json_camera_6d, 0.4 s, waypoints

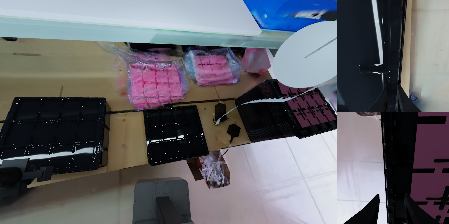R 863 73 589, -20 36 91, -19 -93 33, 33. L -500 233 443, -20 37 91, 9 93 -36, 12. Base. Camera 739, 19 -36 -91
{"right": {"position": [0.863, 0.073, 0.589], "rotation": [-0.962, 0.103, -0.251, -0.185, -0.926, 0.329], "gripper": 0.033}, "left": {"position": [-0.500, 0.233, 0.443], "rotation": [0.976, -0.013, 0.220, 0.094, 0.929, -0.359], "gripper": 0.012}, "base": [0.000, 0.000, 0.000]}

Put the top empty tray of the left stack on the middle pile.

{"right": {"position": [0.773, 0.137, 0.568], "rotation": [-0.824, -0.070, -0.563, -0.077, -0.969, 0.234], "gripper": 0.034}, "left": {"position": [-0.345, 0.248, 0.469], "rotation": [0.971, -0.040, 0.234, 0.125, 0.925, -0.360], "gripper": 0.000}, "base": [0.000, 0.000, 0.002]}
